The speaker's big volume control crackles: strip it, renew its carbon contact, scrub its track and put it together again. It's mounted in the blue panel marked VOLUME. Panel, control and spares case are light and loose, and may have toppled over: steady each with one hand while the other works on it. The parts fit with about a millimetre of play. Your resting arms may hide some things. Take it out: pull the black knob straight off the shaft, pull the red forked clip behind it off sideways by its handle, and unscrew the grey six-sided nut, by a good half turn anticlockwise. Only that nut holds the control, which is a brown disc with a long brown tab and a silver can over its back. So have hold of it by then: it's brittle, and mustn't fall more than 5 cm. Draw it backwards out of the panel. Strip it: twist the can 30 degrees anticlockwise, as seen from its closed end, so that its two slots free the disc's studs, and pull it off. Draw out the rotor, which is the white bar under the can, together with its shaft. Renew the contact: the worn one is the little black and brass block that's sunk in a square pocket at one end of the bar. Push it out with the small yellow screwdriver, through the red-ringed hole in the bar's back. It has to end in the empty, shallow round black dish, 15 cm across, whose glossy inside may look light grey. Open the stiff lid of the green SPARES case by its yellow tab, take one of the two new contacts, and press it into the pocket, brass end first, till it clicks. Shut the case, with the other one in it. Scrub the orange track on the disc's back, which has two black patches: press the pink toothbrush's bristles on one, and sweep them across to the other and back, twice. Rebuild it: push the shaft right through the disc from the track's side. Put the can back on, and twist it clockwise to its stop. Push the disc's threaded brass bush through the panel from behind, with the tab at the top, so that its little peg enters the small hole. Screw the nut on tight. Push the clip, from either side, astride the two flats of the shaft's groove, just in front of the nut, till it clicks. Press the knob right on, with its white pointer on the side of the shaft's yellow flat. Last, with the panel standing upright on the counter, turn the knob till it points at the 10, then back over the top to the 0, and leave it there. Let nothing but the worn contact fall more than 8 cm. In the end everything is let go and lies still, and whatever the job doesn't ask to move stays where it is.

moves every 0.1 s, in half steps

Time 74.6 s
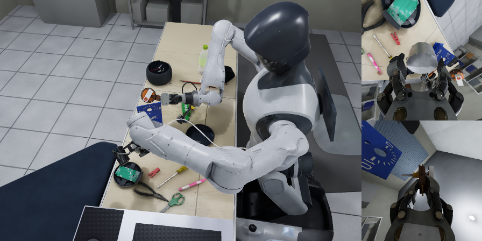C549 R476719476402489484519435426015e553670536 L462730414481590540446456572077e538666349

R498502504 L491520459492496500490
L491520459492500500490e504478507
L491530447489504500490e503476511
Re502516514 L488538429483502500490
Re502522517 L491522456489500500490
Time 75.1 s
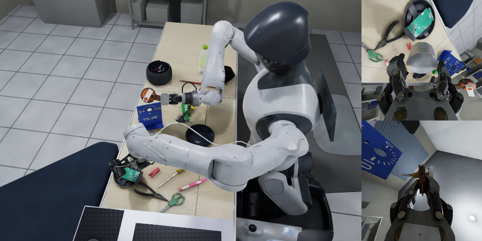C549 R476719476402489484519435426015e553672539 L460737401482593532446463576077e539664350

L491520462490504498490
L491530450487510498490
L488540432484508498490
Re502518514 L494526459490504498490e494494514
Re502524517 L493524460489508497490e490496518
